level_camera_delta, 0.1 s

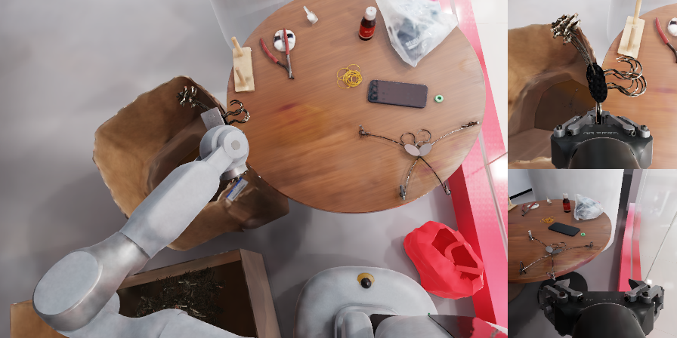R 548 854 111, -19 60 78, 97 -1 25, 102. L -218 913 350, -17 89 42, 93 0 37, 9. Camera 1040, -16 95 27, 99 16 0

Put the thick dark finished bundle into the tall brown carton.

L434510490500505500491
